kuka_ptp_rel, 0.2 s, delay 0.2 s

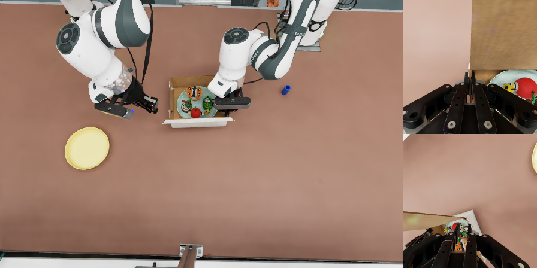R joints 96 32 -72 -115 58 124 15, 511 -151 207, 5 32 -95, -34 -89 -31, 20. L joints -54 23 12 -123 17 156 -62, 469 124 82, 28 1 -96, 5 -100 0, 6. Camera 838 29 927, -32 -1 -95, -2 100 0

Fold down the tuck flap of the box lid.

R: PTP_REL {A1 -4.68, A2 -0.18, A3 1.87, A4 1.95, A5 3.61, A6 -4.21, A7 2.67}
R: GRIP(25.0)
L: GRIP(0.0)
